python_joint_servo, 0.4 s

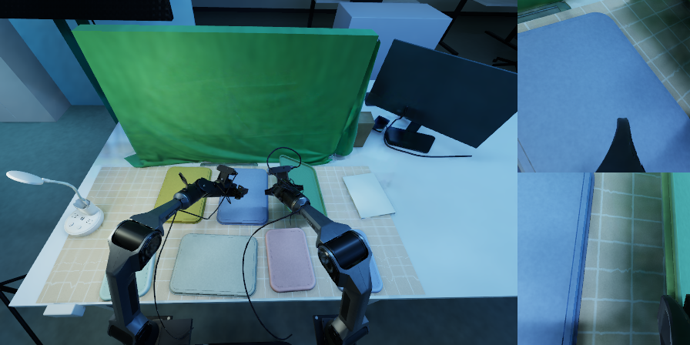R joints 27 111 -83 -33 41 40, 470 -155 124, 57 -13 -81, 4 -98 18, 9. L joints -25 117 -85 -50 26 48, 480 27 114, 48 -57 -67, -55 -79 27, 56. Camera -43 -36 870, 63 -2 -78, 0 -100 2
right.servo_j([0.465, 1.938, -1.452, -0.570, 0.713, 0.692])
right.gripper.move(0.009)
left.servo_j([-0.436, 2.043, -1.485, -0.873, 0.447, 0.831])
left.gripper.move(0.056)

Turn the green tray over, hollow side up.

right.servo_j([0.459, 2.034, -1.357, -0.798, 0.558, 0.940])
right.gripper.move(0.000)
left.servo_j([-0.399, 2.028, -1.449, -0.653, 0.446, 0.465])
left.gripper.move(0.055)
